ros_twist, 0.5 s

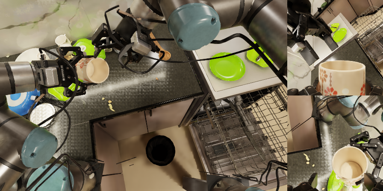R 367 155 366, -22 63 -74, -12 74 66, 87. L 349 208 338, 53 -61 -59, -77 -6 -63, 80. Camera 77 -10 771, 41 10 -91, 11 -99 -6

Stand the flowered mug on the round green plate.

right_twist: {linear: {x: -0.002, y: 0.009, z: -0.020}, angular: {x: 0.00, y: -0.11, z: 0.06}}
right_gripper: {position: 0.088}
left_twist: {linear: {x: 0.000, y: 0.000, z: 0.000}, angular: {x: -0.43, y: 0.49, z: 0.47}}
left_gripper: {position: 0.039}
